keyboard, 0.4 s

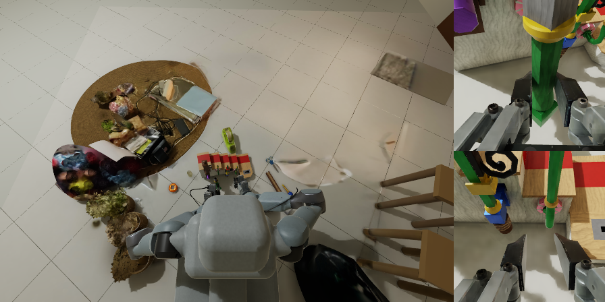R 93 1337 377, -23 70 68, 96 3 28, 29. L -47 1298 315, 20 64 74, 98 -17 -12, 20. Camera 1453, 2 91 41, 100 -2 0

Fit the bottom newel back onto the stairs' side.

R> d29 r82 s69 k4 q29 j11 z16 L> d73 r58 s14 k1 e29 l5 x20
